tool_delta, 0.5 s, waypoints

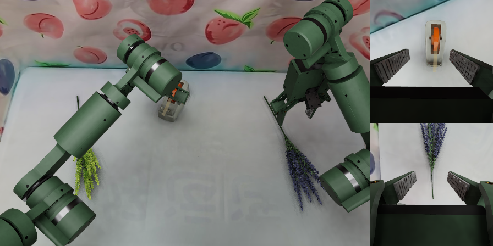R 277 801 429, 6 100 -6, -97 4 -26, 70. L -54 852 525, 13 95 29, 91 0 -41, 83. Camera 921, 0 89 46, 100 0 0

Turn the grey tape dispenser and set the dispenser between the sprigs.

R500500500500500500502 L505512507499502499501
